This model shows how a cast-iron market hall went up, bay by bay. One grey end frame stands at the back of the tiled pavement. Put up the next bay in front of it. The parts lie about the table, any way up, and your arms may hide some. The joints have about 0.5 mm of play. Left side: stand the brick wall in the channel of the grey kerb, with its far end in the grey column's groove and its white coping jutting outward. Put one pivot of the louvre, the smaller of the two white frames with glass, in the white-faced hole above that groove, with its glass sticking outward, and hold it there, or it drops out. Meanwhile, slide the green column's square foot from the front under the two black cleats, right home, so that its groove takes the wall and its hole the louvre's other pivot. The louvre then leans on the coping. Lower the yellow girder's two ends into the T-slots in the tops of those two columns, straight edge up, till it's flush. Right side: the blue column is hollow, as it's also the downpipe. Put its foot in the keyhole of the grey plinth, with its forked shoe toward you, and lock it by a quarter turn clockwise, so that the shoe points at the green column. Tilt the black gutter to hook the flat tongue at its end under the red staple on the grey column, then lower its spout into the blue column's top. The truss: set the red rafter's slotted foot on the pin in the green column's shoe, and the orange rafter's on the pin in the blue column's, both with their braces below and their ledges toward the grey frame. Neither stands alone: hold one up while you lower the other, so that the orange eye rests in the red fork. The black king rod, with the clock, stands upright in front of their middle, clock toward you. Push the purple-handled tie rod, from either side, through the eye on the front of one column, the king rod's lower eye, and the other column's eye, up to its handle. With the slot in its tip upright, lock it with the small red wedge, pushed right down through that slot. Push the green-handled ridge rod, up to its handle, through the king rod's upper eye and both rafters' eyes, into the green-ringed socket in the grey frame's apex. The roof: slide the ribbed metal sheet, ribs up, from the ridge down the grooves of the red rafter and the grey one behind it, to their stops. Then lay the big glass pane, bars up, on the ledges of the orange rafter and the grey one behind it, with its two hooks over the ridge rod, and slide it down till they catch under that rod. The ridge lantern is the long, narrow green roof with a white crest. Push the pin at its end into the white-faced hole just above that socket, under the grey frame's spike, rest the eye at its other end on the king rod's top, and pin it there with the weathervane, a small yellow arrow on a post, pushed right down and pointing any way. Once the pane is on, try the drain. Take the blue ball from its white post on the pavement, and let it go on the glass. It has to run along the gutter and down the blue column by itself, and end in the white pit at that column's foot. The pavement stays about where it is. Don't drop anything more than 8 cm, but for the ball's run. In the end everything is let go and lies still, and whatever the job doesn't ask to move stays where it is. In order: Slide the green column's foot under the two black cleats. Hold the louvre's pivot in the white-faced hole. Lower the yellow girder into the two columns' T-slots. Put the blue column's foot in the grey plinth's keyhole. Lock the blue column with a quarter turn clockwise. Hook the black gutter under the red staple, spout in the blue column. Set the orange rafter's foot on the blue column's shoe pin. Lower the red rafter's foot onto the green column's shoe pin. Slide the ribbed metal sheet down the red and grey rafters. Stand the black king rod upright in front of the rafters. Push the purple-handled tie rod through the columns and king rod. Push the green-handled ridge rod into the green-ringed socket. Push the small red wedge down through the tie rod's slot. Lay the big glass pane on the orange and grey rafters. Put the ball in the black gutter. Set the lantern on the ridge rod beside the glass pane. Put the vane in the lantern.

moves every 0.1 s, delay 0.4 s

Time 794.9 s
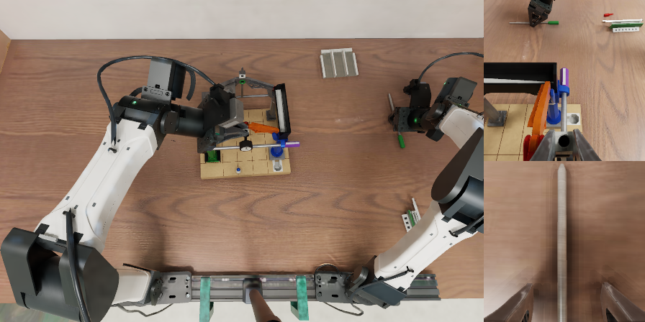C571 R617695351497587550600502503044 L502640313586550507509499400012

R502500501
hold
hold
hold
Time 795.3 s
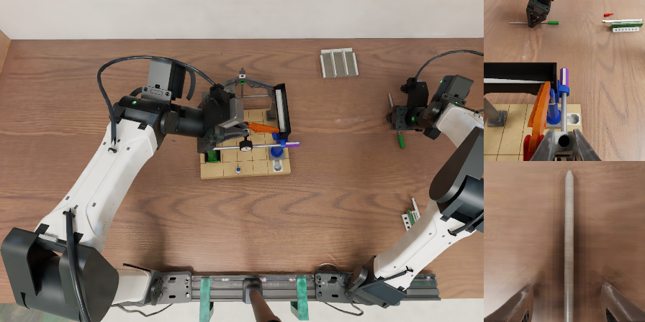C571 R616695352498587550600500504044 L502640313586550507509499400012

R501500500500500500460
R501500500500500500460
R500500500500500500480
hold
hold
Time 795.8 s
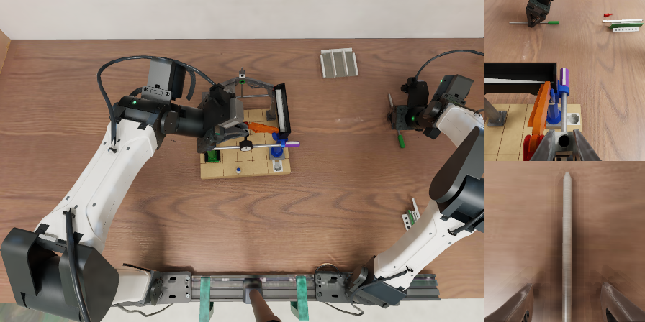C571 R616695352498587550600500504021 L502640313586550507509499400012

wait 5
R500492499
R500483499
R495466499499501501496
R490449500
R477435501500503501496
R467424504501504501496
